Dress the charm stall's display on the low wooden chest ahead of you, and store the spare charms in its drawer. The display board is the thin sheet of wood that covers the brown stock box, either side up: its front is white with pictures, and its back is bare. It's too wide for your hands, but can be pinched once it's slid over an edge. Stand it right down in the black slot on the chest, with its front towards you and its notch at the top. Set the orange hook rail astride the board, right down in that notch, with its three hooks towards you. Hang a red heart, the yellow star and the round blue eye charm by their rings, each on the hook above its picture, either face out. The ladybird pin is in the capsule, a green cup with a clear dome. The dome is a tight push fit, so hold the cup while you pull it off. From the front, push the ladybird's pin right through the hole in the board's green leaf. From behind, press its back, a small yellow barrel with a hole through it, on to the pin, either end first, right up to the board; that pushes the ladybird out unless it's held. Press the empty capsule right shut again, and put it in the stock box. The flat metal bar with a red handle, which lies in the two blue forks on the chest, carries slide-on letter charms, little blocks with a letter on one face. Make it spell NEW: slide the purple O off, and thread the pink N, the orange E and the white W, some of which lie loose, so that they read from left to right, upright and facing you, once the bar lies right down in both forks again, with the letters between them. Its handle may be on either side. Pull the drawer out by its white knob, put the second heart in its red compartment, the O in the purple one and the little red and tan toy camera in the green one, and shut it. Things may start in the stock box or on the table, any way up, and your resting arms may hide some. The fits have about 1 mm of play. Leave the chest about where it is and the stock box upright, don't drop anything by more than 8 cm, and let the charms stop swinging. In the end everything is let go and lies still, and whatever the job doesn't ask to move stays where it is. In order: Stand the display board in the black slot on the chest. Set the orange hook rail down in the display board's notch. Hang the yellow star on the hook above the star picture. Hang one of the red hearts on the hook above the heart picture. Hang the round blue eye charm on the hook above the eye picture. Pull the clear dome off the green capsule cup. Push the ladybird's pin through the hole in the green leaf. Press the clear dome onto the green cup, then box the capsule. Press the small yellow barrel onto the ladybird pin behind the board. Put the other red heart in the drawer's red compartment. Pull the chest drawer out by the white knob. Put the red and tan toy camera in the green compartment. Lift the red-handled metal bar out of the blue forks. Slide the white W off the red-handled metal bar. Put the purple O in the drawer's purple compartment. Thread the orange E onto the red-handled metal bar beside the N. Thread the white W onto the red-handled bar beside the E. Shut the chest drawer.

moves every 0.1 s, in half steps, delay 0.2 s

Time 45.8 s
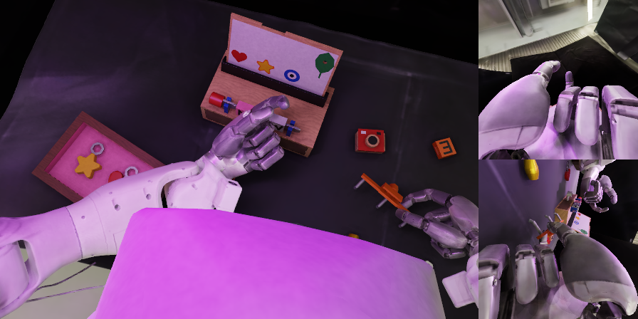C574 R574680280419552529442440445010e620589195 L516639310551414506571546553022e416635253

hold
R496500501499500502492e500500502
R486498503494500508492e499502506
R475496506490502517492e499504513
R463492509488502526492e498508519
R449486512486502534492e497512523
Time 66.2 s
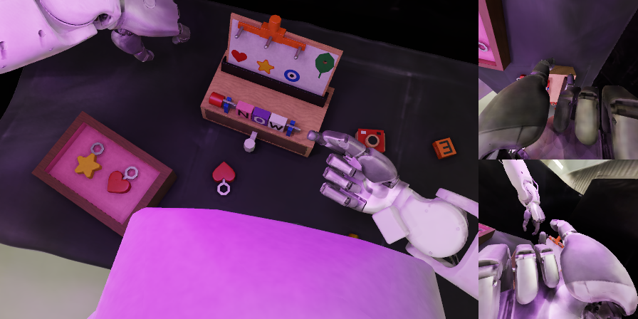C574 R532642300424444533549417473023e613601218 L462661345492598519588498548041e411564278

L410538402486524501500e469482475
L421530406485520497500e472486476
L430524408486516495500e474488478
L442518413486514495500e478490479
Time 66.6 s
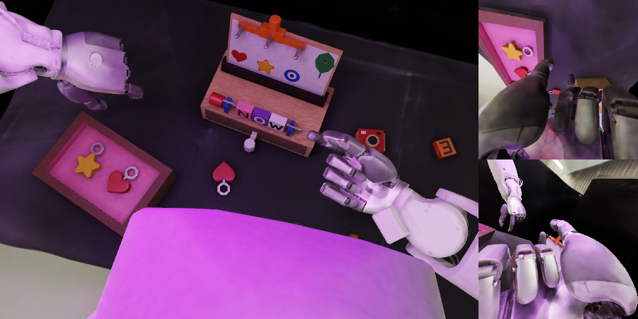C574 R532642300424444533549417473023e613601218 L444668327494599512595502532041e405561273

L454514423488512495500e481492482
L466510438491510496500e486494485
L477504456493506498500e489496488
L488502476e494498493
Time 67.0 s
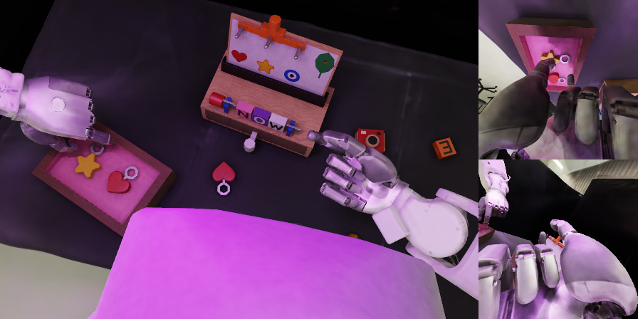C574 R532642300424444533549417473023e613601218 L432673307499600502598501521041e400559269

L496500491e498500499
hold
hold
hold
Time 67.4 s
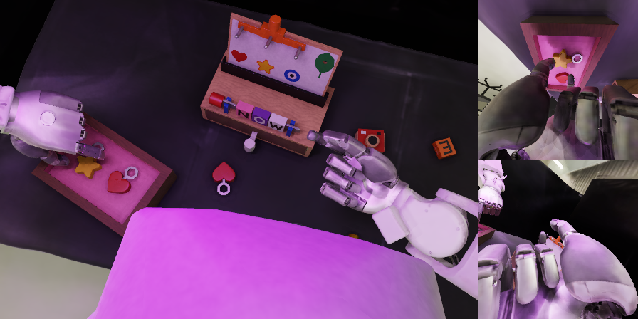C574 R532642300424444533549417473023e613601218 L430673304499600501598501520041e399559268

hold
L498508500
L498514500
L500514500
L500512500
L500512500
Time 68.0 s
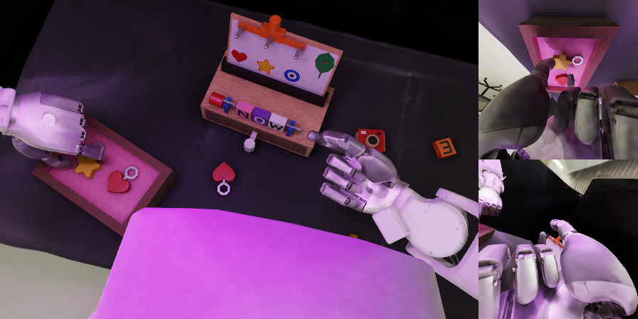C574 R532642300424444533549417473023e613601218 L430675304499600501598501520041e399560268

L500510500500500498500
L500508500e491514498
L500508498
L498508499
